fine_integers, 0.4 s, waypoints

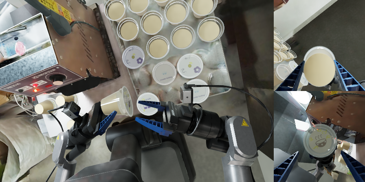R 164 -173 258, 52 84 18, 33 0 -94, 101. L 205 -101 269, 36 -88 31, -62 1 78, 70. Camera 227 -278 719, 0 21 -98, -30 -93 -20
16362,-17270,25754,-14106,1888,-6963,10100,20546,-10120,26910,12996,-1396,8607,6955

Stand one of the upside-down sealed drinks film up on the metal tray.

20334,-14673,27260,-14115,1890,-6952,10100,20415,-10206,27203,12946,-1453,8596,2869
